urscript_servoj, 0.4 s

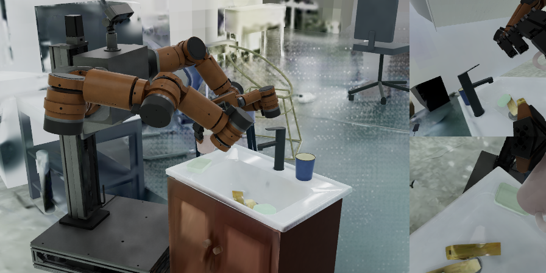R joints -7 78 124 33 -113 -79 67, 345 -28 134, -51 2 -86, -34 -92 18, 58, tips -89 -63 157, -124 -147 144, -93 -158 143, -38 -90 42, -19 -109 35. L joints -118 -72 -97 74 -99 -124 -4, 382 146 111, 63 -74 -25, -66 -67 33, 106, tips -94 61 159, -144 174 149, -121 195 145, -37 90 43, -19 109 35. Camera 942 -1677 778, -32 88 -34, 94 34 0
servoj([-0.1243, 1.3629, 2.1572, 0.5699, -1.9698, -1.3841, 1.1758]) # right
rq_move(157) # right
set_thumb([-0.089, -0.063, 0.157]) # right
set_index([-0.124, -0.147, 0.144]) # right
set_middle([-0.093, -0.158, 0.143]) # right
set_ring([-0.038, -0.090, 0.042]) # right
set_little([-0.019, -0.109, 0.035]) # right
servoj([-2.0534, -1.2499, -1.6941, 1.2959, -1.7326, -2.1637, -0.0617]) # left
rq_move(75) # left
set_thumb([-0.094, 0.061, 0.159]) # left
set_index([-0.144, 0.174, 0.149]) # left
set_middle([-0.121, 0.195, 0.145]) # left
set_ring([-0.037, 0.090, 0.043]) # left
set_little([-0.019, 0.109, 0.035]) # left

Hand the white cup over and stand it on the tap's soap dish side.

rq_move(163) # right
set_index([-0.124, -0.147, 0.145]) # right
set_middle([-0.093, -0.157, 0.144]) # right
set_ring([-0.037, -0.091, 0.043]) # right
set_little([-0.019, -0.109, 0.036]) # right
servoj([-2.2107, -1.3426, -1.4347, 1.2064, -1.6244, -2.0292, 0.0736]) # left
rq_move(77) # left
set_thumb([-0.094, 0.060, 0.159]) # left
set_index([-0.144, 0.173, 0.149]) # left
set_little([-0.019, 0.109, 0.034]) # left
